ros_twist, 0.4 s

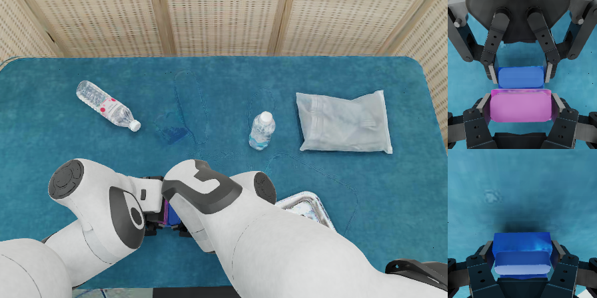R 355 156 34, -7 61 -79, -99 -12 0, 57. L 350 195 75, 3 -28 -96, -100 -10 0, 58. Camera 227 30 877, 36 2 -93, 9 -100 1

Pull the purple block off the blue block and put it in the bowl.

right_twist: {linear: {x: 0.000, y: -0.001, z: -0.008}, angular: {x: 0.00, y: 0.00, z: 0.00}}
right_gripper: {position: 0.017}
left_twist: {linear: {x: -0.009, y: 0.086, z: 0.073}, angular: {x: 0.00, y: 0.00, z: 0.00}}
left_gripper: {position: 0.018}
